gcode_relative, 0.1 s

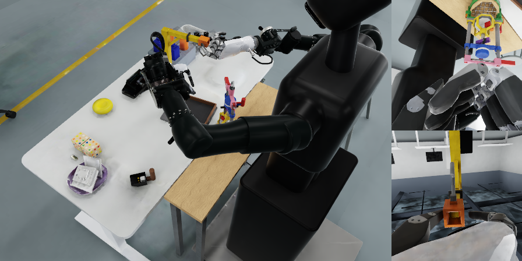R 454 2 423, 97 25 -4, -25 97 5, 34, tips -15 117 192, -16 177 201, -26 128 150, -48 134 143, -69 139 137. L 374 160 361, -59 -47 -66, 71 -70 -13, 36, tips 58 127 193, 60 185 202, 60 135 146, 80 139 136, 101 145 128. Camera -145 775 1143, 40 -48 -78, -77 -64 0

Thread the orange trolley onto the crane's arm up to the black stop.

T1 G91 G1 X-0.8 Y0.5 Z-0.3 A0.0 B0.0 C0.0 S40.3
T2 G91 G1 X0.0 Y0.0 Z0.0 A0.0 B0.0 C0.0 S40.6
